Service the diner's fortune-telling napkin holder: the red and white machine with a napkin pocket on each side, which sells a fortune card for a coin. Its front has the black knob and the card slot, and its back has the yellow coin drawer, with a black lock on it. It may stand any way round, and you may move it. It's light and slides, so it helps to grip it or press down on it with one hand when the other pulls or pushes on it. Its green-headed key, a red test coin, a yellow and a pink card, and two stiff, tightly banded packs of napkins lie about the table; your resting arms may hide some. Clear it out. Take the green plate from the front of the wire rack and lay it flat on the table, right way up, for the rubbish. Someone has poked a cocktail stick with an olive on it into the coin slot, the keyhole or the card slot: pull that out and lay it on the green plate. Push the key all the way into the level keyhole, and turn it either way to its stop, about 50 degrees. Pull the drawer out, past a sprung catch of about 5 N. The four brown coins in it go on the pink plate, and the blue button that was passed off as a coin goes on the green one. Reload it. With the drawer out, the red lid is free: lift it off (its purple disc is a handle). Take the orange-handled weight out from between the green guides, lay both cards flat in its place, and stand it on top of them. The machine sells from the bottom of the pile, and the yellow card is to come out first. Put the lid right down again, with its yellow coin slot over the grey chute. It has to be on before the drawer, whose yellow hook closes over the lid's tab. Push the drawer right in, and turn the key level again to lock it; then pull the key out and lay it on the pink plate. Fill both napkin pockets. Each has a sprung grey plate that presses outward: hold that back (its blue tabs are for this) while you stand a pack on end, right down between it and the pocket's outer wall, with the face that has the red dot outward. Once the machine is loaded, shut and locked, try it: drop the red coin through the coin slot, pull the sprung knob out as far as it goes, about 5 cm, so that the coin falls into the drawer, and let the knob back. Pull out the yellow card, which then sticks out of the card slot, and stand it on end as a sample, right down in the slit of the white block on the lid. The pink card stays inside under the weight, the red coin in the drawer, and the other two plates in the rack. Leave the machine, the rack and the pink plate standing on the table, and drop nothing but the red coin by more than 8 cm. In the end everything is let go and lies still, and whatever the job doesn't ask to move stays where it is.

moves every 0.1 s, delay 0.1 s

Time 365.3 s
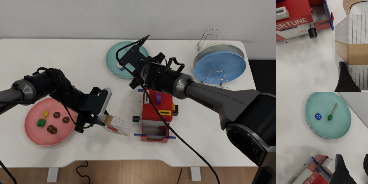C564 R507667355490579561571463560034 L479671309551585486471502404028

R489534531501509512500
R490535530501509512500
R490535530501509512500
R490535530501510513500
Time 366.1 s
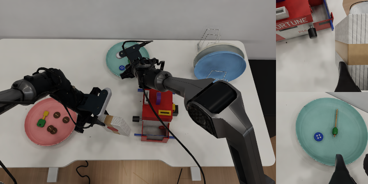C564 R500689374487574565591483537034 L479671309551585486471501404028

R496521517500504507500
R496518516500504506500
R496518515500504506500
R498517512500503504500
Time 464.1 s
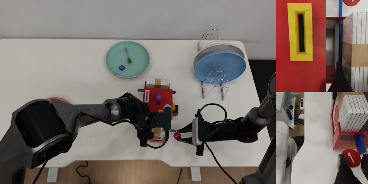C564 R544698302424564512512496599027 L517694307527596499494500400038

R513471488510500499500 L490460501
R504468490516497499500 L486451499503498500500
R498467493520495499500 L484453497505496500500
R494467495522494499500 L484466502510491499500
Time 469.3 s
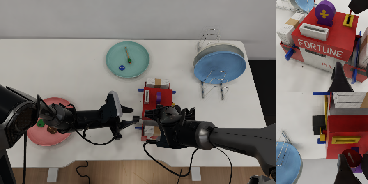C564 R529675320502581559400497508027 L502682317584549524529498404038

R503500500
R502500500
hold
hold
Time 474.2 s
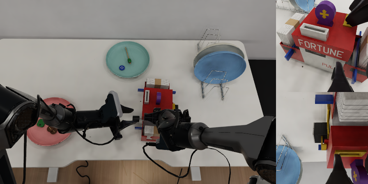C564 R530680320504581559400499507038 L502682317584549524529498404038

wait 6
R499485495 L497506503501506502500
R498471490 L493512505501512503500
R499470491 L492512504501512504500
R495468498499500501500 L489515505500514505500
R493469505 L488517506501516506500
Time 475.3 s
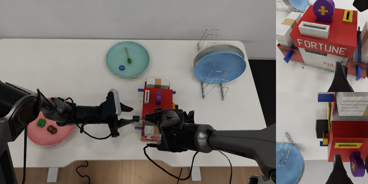C564 R530675317505582558400500508038 L501684319585550516518500402038

R493475506499500501500 L489515504501513505500
R494483511498500501506 L490513502500510505500
R494490514497501501506 L492511502500507504500
R493493516497501501500 L492510503500506504500
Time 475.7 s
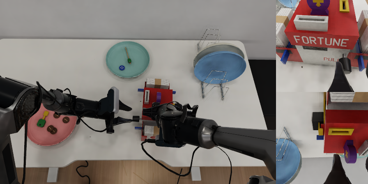C564 R527668320503583556400499507043 L499688320585553503503501400038

R493496514497500501500 L492509503500505504500
R495498511497500500500 L493507503500504503500
R495498509 L493507503500503503500
R494498509497500501500 L494507503500503503500
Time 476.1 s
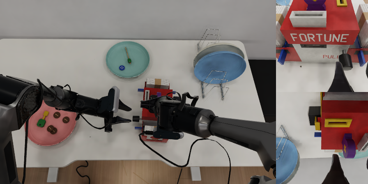C564 R526668324503585553400500507043 L498689320584555498497501400038

R494497509 L494506502500503502500
R494497509 L494506503500503502500
R495497506498500501500 L494505502
R496498503 L495503501
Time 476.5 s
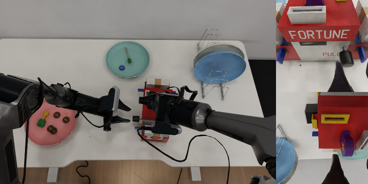C564 R525668327503586551400499507043 L498691321583556495493501400038

R497498502 L496502501
R498498501 L497501501
R498497501 L497501501
R498497501 L497501501
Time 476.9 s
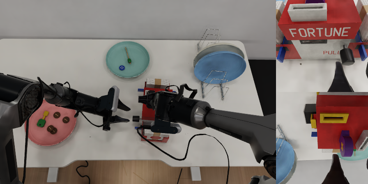C564 R525668327503586550400499507043 L497691321583556495493501400038

R499497501 L498501501
hold
hold
hold
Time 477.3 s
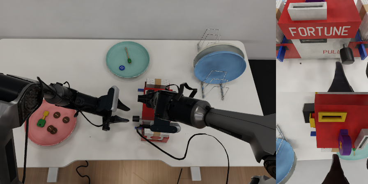C564 R524668327503586550400499507043 L497691321582556495493501400038

hold
hold
R500510506 L510509498
R500520512 L520518496501500501500
R500525515 L523519497
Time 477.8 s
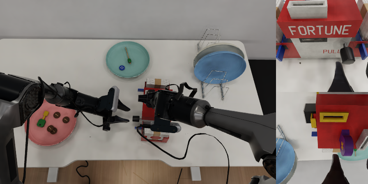C564 R525669328504587550400500508043 L498693321582556494493500400038

R498525516501500501500 L521516499
R497519512 L516512501
R497515510 L513509501
R496508506 L508506501
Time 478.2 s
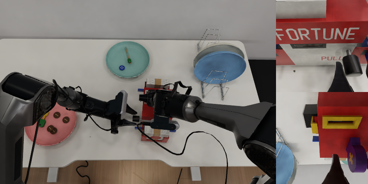C564 R526678332506587549400501509043 L505698320582556494493500400038

R496503504 L504503501
R496501502 L502502501
R497500502 L501502501
R497501502501499501460 L502502501501500501472
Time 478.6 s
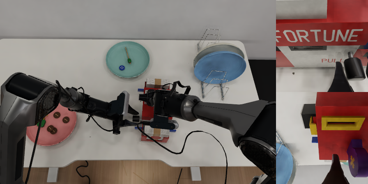C564 R526678333505587550400501509043 L505698320582556494493500400038

R497501502501499501460 L502502501501500501472
R497501501501499501472 L501501501501500501486
R500501500500500500487 L501502500501500501488
R501501500500501500487 L501502500501500501488
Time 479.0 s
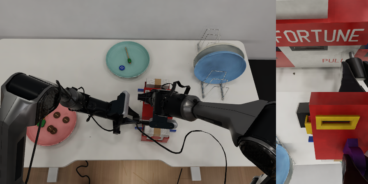C564 R524678333503586550400499508014 L505698320582557495493500400022

R501501500500501500487 L501501500501500501488
R500502500
R500503500
R501502500 L490502501
R501502500 L480502503
R501502500 L472502503
R502502500 L467502502
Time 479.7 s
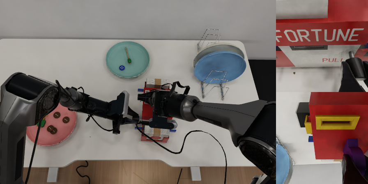C564 R524678333503586551400499508014 L504698320582556495493500400022

R501502499 L470502502
R502503499 L471502502
R503503499 L473501501
R504503498 L474501501
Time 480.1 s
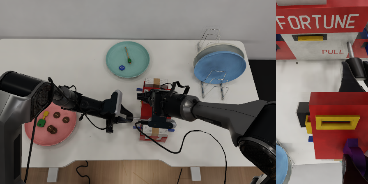C564 R523678334502586551400497508014 L498698321583556494493501400022

R504503498 L476501501
R504503498 L479501501
R505503498 L480501501
R504503498 L480501501
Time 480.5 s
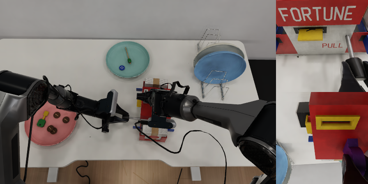C564 R523678334502586551400497508014 L495698321583556494493501400022

R504503498 L479501501
R504502498 L480501501
R504502499 L483501501
R504502499 L486501500
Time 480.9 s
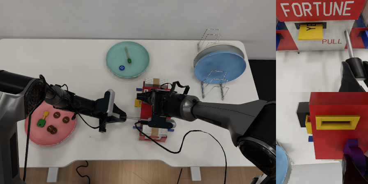C564 R523678334502586551400497508014 L493698321583556494493501400022

R504502499 L487501500
R503502499 L488501499
R503502499 L488501500
R503502499 L491501500
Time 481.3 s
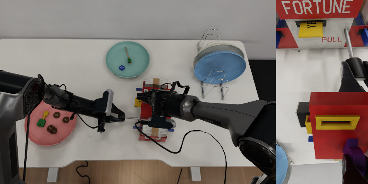C564 R523678334501586551400497508014 L491698322583556494493501400022

R503502499 L493501500
R503502499 L494501500
R503502499 L495501500
R504502499 L496501501
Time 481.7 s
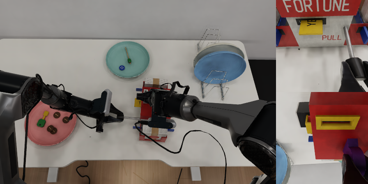C564 R523678334501586551400497507014 L490698321583556495493501400022

R503502499 L498501501
R504502499 L498501501
R504502499 L510501500
R504502499 L520501499
R504502499 L523501497
R504502499 L524501497
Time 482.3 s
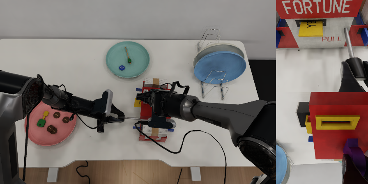C564 R523678334501586551400497507014 L493698321583556495494501400022

R504502499 L523501498
R504502499 L521501498
R504501499 L519501498
R504501499 L516502498
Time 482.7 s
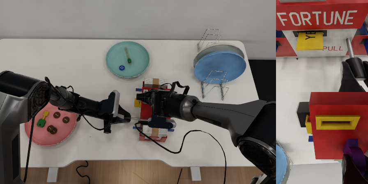C564 R523678334501586551400497507014 L498698321582557496494501400022

R504501499 L513502499
R503501499 L513502499
R503501499 L514502498
R503501500 L515502498
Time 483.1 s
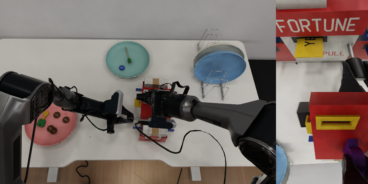C564 R523678334501586551400498507014 L501698320582557496494501400022

R503501500 L513502499
R503501500 L510502499
R503501500 L508502499
R503501500 L507502499500501500519
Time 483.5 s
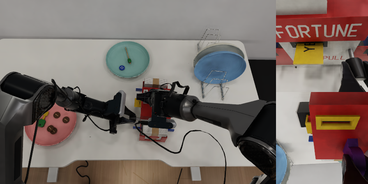C564 R523678334501586551400498507014 L502698320582557496494501400022

R502501500 L506502499500501500519
R502501500 L505502499499500500513
R502501500 L507498498
R502501500 L506497498
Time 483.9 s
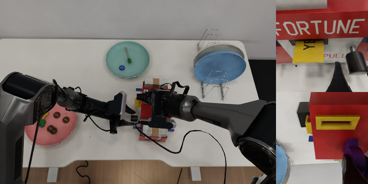C564 R523678334502586551400498507014 L503700320581559496493502400040

L504497499
L502497499
L502497499
L502497499
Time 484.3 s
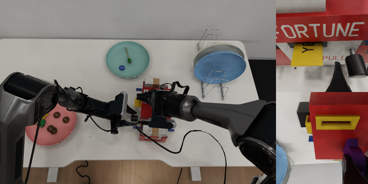C564 R523678334502586551400498507014 L503699320581559496493502400040

L501498499
hold
hold
hold
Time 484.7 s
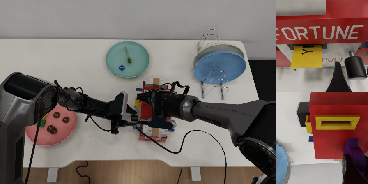C564 R523678334502586551400498507014 L504699320581558495493501400040

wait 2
R502501500500500499524 L486496502
R502501500500500499524 L471492504
R501500500500499500518 L466491504
R494496501501497502500 L473484508503501495500
R493495501501497502500 L482478511505501491500
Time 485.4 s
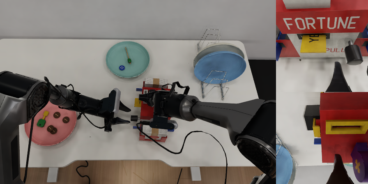C564 R526680333505586550401500510037 L497696322582557497495501400040

R492482493501498502500 L493472517507502487500
R491469484501497502500 L500471522508502486500
R499465482501500502500 L506484530501503490514
R505466483502501502500 L508500535494503495514
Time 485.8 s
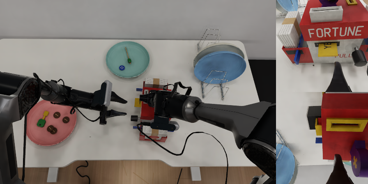C564 R527676331506587549401501511037 L495688329589545499495508400044

R504475489 L504509527491502499507
R513483494502503502500 L500508513494501500500
R518488497502505503500 L497505503497501501500
R520490498502506503500 L497503500
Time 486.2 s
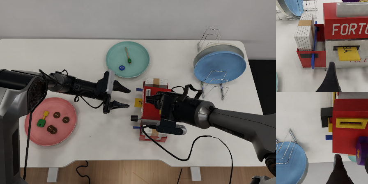C564 R533671326510587548401503516037 L497689337591541495494501400054

R509490502503504504500 L497502501
R504489503504503505500 L497502501
R503489504504502505500 L497502501
R503490504504502505500 L498501501
